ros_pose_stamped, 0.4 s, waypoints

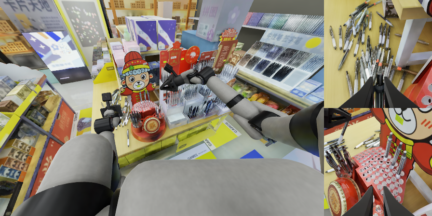R 579 46 332, 12 84 -53, 99 -15 -1, 10. L 521 338 222, 87 20 -45, 23 -97 2, 12. Base. Camera 64 63 676, 71 -3 -71, -2 -100 2
right_pose: {position: {x: 0.5791, y: 0.0463, z: 0.3316}, orientation: {x: -0.662, y: -0.569, z: -0.367, w: 0.320}}
right_gripper: {position: 0.0105}
left_pose: {position: {x: 0.5208, y: 0.3380, z: 0.2224}, orientation: {x: -0.845, y: -0.105, z: -0.522, w: 0.054}}
left_gripper: {position: 0.0116}
base: {forward: 0.0000, left: 0.0000, turn_left: 0.000}

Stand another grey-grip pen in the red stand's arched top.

right_pose: {position: {x: 0.5792, y: 0.0461, z: 0.3315}, orientation: {x: -0.663, y: -0.568, z: -0.366, w: 0.321}}
right_gripper: {position: 0.0111}
left_pose: {position: {x: 0.5389, y: 0.3050, z: 0.3141}, orientation: {x: -0.723, y: -0.040, z: -0.690, w: 0.026}}
left_gripper: {position: 0.0000}
